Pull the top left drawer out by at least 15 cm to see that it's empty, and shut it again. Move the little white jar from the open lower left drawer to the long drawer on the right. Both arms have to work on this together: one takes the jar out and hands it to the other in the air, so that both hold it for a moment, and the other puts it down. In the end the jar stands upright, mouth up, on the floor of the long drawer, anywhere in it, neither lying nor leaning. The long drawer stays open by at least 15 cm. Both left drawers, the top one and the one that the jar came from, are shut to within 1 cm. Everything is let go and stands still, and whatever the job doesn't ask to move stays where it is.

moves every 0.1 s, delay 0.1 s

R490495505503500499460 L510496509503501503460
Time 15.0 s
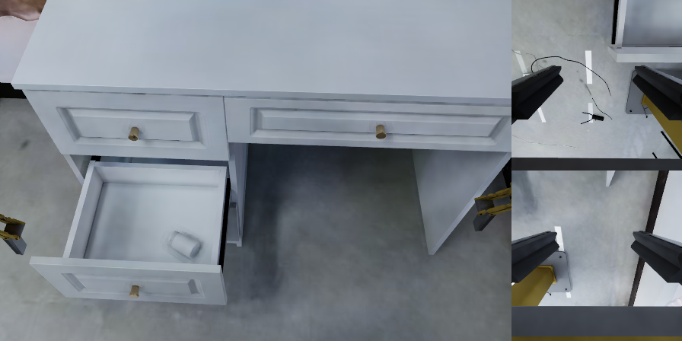C557 R617704347501600499600499498092e650653310 L377706333498600495600501496090e341659312

R481489511507499497460 L520493517506502506460
R464481519512497495467 L537487530510505509467e534478534
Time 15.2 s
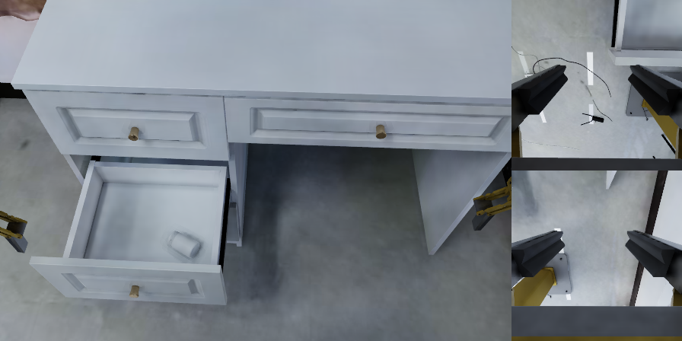C557 R616704347501600501600499498081e649653310 L378706335497600497600503497082e343658313

R453475524515497494487e468481522 L548483539513506511486e546469541
R447472526517496495500e465476523 L550480543515506513500
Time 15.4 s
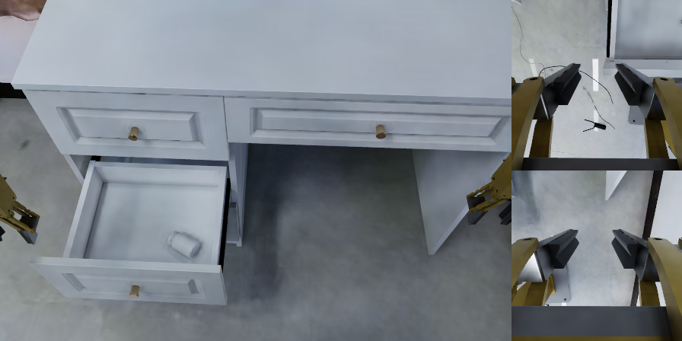C557 R607700352507599511600493498047e641651315 L388703342488599507599512495048e353654321

R451471526517496494500 L553480542515506513500
R448472525516496494500 L554480541514507513500e563464527
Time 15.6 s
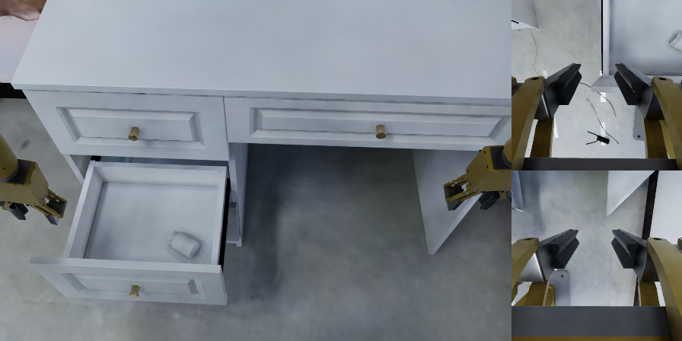C557 R597695357511597523599489499047e633647320 L398699351480596519597522494047e365648328

R447472525516496494500 L553480541514507514500e560459521
R447472524516496494500e455471513 L549478543515505514500
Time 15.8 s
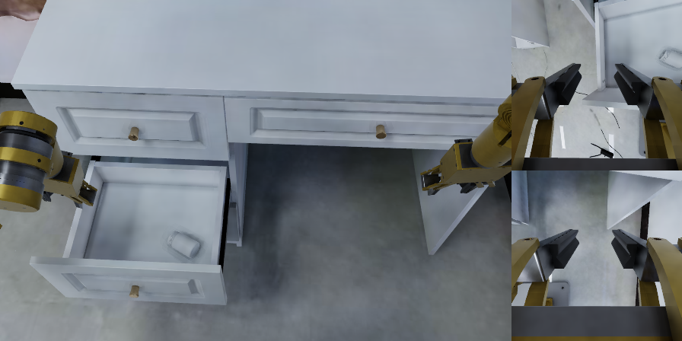C557 R587689363516593534599484499047e623644323 L410695359472591529594532492047e379641332

R447472523516496494500e456468510 L552479541514505513500
R450470525517497493500 L552480539514506514500
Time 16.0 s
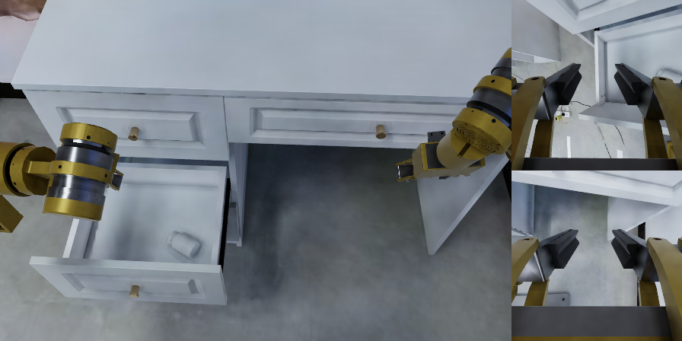C557 R576685368519588544598479499047e613639326 L420691368464584540591542494047e392634334

R449472524516497493500 L552480540514505514500
R458478518512497495500 L542484531511504511500e553478489
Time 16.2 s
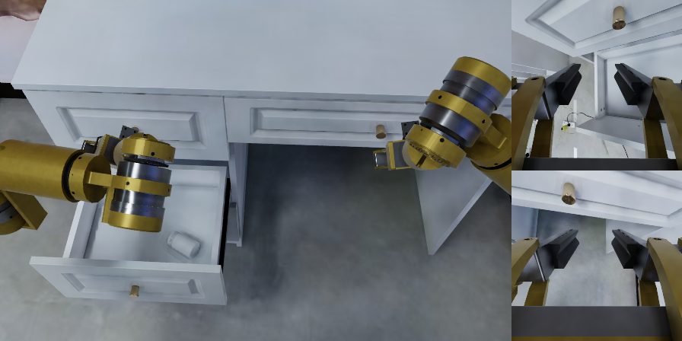C557 R567679373523581554596474498047e603634327 L431687376458576550586551495047e405630333

R469483513509498496500 L531487522509503508500e539484488
R486491507505499498500e488487499 L515493512504502504500
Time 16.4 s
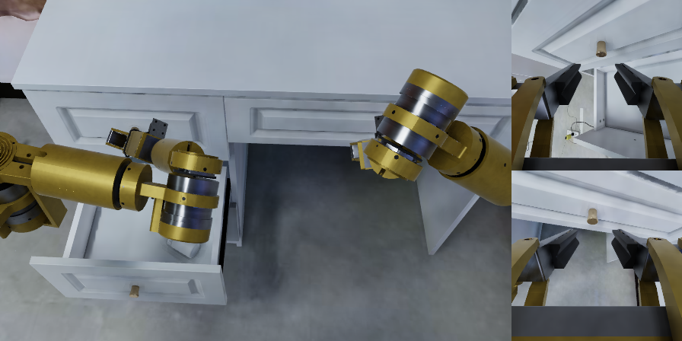C557 R558675377525575561596471497047e595632327 L439684382455568557582557497047e416626330

R496497502e499491501 L505498502
R503497503
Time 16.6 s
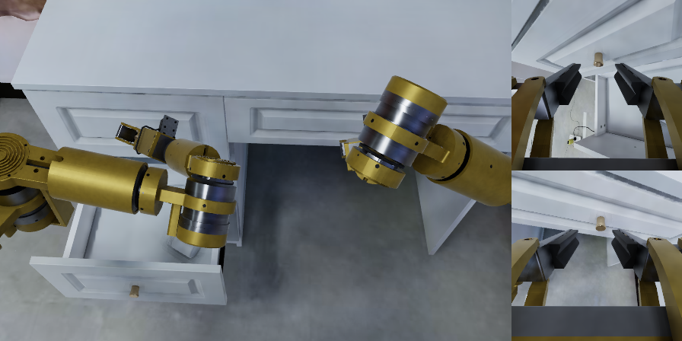C557 R555674377524574563595470498047e592630326 L442683383454566560581559498047e419624329

R503498502
R503498502
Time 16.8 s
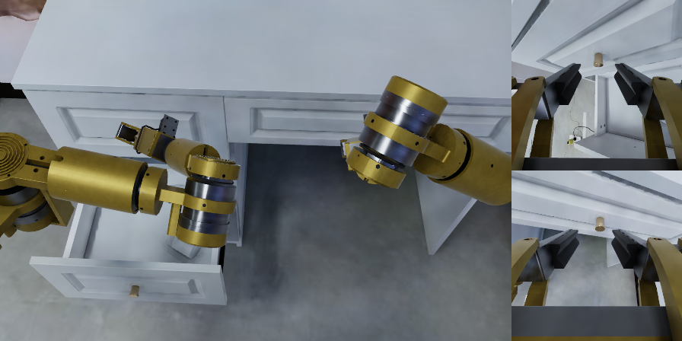C557 R555674377524573563595470498047e593630327 L442683384454566560581559498047e419624329

R502499503
R502499502
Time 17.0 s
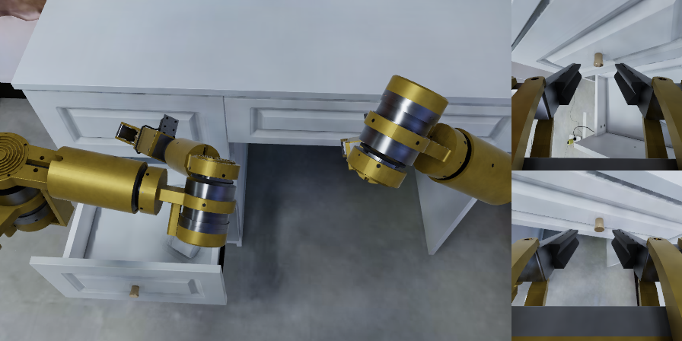C557 R555674378525573563595470498047e593629327 L442683384454566560581559498047e419624329

hold
hold
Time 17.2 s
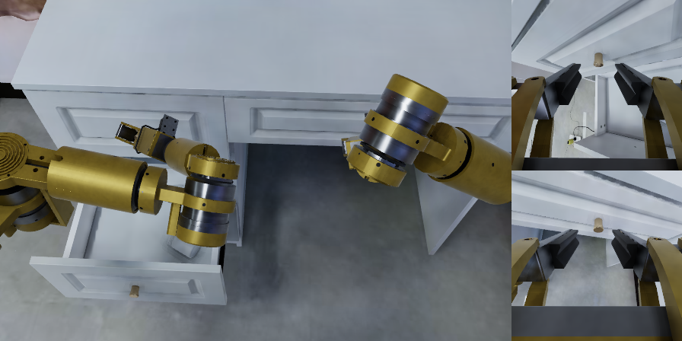C557 R556673378525573563595470497047e593629327 L442683384454566559581559498047e419624329

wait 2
R502504504 L497504504
R505509508 L494509507
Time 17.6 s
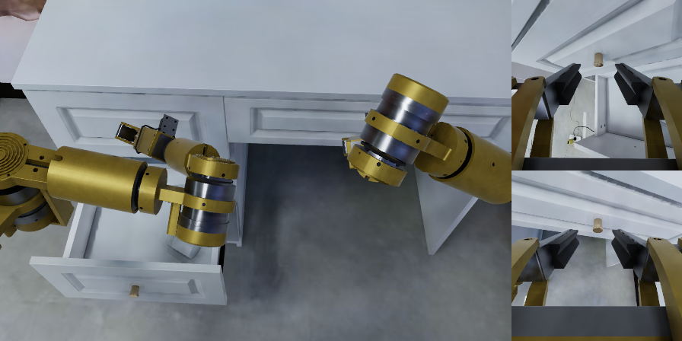C557 R556673378525573564595470497047e593629327 L442683384454566559581559497047e419625329

R509515513 L490515511
R511520517 L488518515501499500500
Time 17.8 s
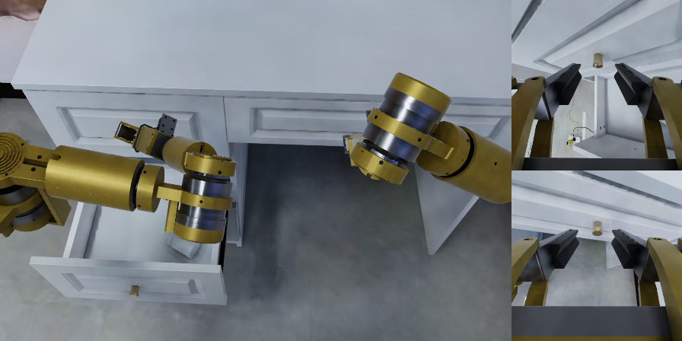C557 R556674380524573564595470497047e594630327 L441685385454566559581558497047e418625329

R510520516 L487517514
R509517513 L488515511
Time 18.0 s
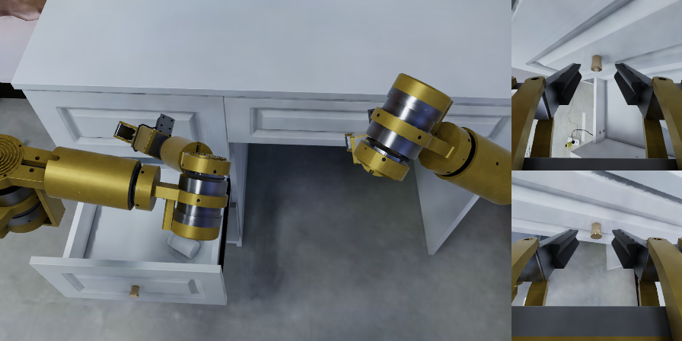C557 R558679384524573564595470497047e598632327 L439689389454566560581558498047e415627330

R506512508 L491510508
R504508505 L494507505
